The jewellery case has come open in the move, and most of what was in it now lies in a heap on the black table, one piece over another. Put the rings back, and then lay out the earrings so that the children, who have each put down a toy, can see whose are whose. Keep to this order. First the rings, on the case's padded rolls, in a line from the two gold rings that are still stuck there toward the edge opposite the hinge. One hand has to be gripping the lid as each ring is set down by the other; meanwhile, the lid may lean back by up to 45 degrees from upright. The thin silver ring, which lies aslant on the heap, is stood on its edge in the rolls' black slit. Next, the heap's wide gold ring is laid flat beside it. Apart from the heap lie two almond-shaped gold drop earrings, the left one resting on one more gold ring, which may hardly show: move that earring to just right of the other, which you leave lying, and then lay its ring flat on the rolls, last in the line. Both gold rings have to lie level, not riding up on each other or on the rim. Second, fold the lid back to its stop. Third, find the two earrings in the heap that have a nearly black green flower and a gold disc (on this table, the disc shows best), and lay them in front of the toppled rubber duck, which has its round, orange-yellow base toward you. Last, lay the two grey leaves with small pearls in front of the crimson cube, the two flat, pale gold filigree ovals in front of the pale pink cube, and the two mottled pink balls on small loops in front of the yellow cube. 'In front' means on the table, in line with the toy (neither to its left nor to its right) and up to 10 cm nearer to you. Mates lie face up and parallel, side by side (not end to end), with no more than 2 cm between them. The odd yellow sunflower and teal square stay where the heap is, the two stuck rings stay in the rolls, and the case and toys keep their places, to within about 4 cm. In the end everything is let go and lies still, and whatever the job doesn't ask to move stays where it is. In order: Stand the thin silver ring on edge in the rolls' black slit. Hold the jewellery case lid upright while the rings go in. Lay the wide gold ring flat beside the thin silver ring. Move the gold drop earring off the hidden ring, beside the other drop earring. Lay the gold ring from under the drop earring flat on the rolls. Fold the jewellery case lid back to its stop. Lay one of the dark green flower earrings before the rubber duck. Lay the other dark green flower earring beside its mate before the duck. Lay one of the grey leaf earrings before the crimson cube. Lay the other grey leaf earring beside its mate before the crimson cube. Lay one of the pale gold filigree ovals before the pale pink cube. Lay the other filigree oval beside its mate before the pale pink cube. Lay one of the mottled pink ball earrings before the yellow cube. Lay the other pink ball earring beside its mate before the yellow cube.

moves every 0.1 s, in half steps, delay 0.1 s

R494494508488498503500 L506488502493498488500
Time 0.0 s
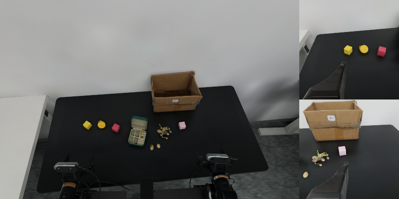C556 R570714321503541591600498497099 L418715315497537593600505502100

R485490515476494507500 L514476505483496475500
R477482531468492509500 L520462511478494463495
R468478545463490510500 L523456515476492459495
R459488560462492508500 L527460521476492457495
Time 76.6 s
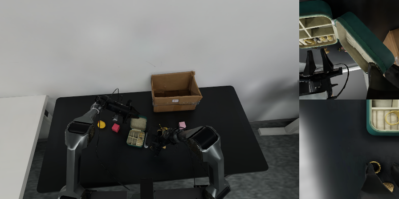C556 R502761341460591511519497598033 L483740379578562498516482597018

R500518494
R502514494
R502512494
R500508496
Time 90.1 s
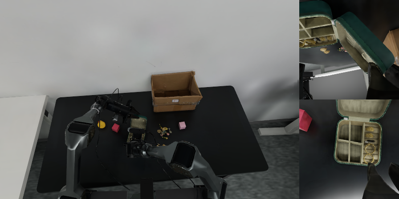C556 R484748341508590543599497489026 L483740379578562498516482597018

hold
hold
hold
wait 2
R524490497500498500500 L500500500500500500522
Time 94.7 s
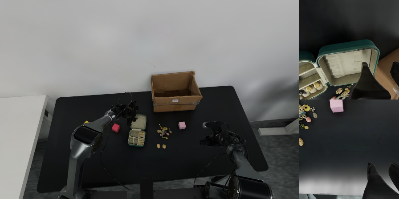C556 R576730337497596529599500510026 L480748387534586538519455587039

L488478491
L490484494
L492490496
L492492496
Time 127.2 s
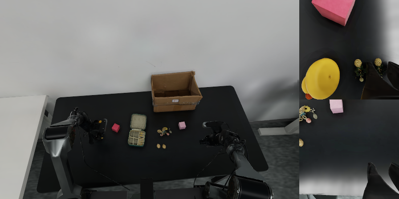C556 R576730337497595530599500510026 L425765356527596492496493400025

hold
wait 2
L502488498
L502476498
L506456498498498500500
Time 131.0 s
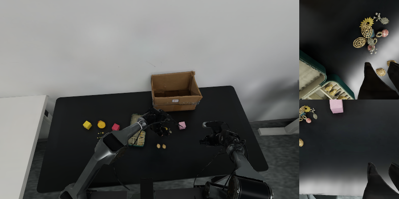C556 R576730337497595530599500510026 L512752358514599501573490433030

L512512499
L514512499
L514510499
L512504499
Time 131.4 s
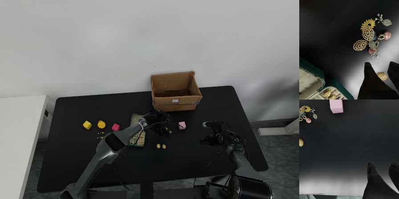C556 R576730337497595530599500510026 L513755358514599500574490433030

L508500498
L508498498
L508496496
L508496496
L506498496
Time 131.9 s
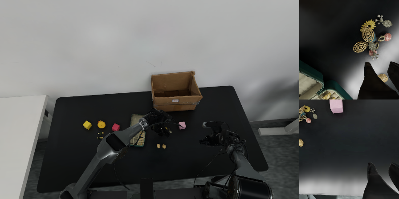C556 R576730337497595530599500510026 L514755359514599500574490433030

L506498496
hold
hold
hold
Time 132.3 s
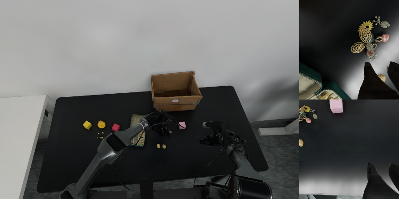C556 R576730337497595530599500510026 L515755358514599501573490433030

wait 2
L502512504
L504520506
L506526508
L504518506
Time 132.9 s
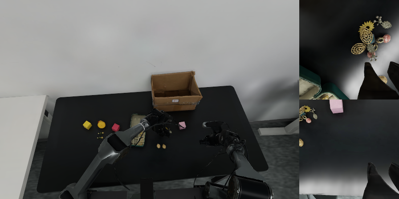C556 R576730337497595530599500510026 L515756358514599500573490433030

L504514504
L504512504
L504514504
L506516504
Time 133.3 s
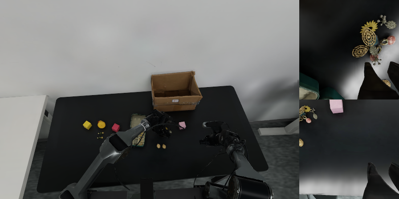C556 R576730337497595530599500510026 L515760358513599499573490433030

L506514504
L506510504
L508506506
L508502506
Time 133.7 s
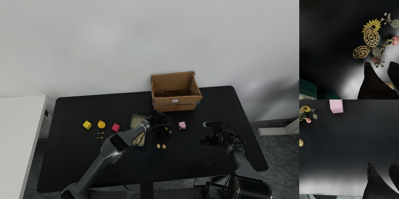C556 R576730337497595530599500510026 L515762358512599499573490433030

L506500506504502498495
L506498504504502498495
L506498504504500498494
L504498504502500498494
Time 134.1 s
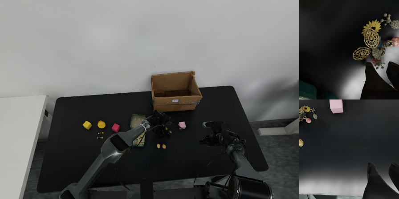C556 R576730337497595530599500510026 L516763359512599499573491432025

L502498502500500498494
L500500502500500500494
L500500502500500500494
L500500502500500500494
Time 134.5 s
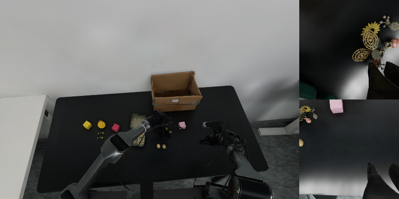C556 R576730337497595530599500510026 L516763359513599500573491432017

L500500500500500500494
L498500500500500500495
L498502500500500500495
L498500500500500500507
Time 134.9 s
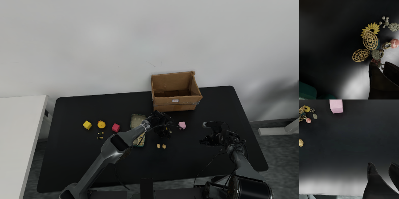C556 R576730337497595530599500510026 L516762359513599500573491432015

hold
hold
hold
L494498494
L493496488
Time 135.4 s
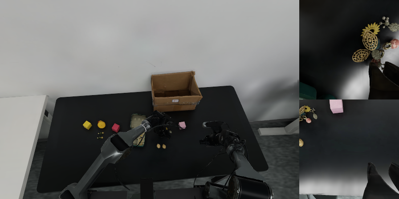C556 R576730337497595530599500510026 L516763359513599500573491432015

L495484488
L498474492
L490456496500506500500
L478442497500510500500
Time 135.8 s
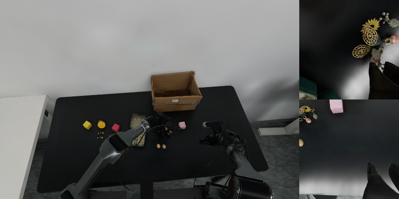C556 R576730337497595530599500510026 L515762358513599500573491433015

L450450498502522500500
L426466499502530498500
L420480500500532498500
L422486506502534496500
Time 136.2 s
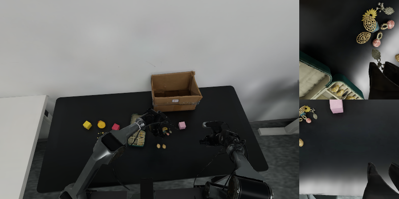C556 R576730337497595530599500510026 L507754357513599499564491424015

L424486507504536494500
L430488505504534494500
L428490505504534492500
L424490505506534492500
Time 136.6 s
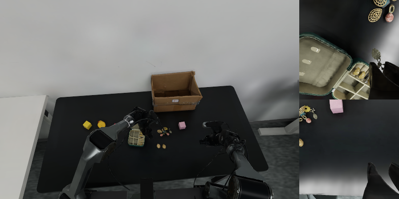C556 R576730337497595530599500510026 L493753358514599498548491413015

L428492503506532492500
R484508509500496500500 L426492505506532494500
R467514519500490502500 L424492505504534494500
R461516522500488502500 L426494505504534494500
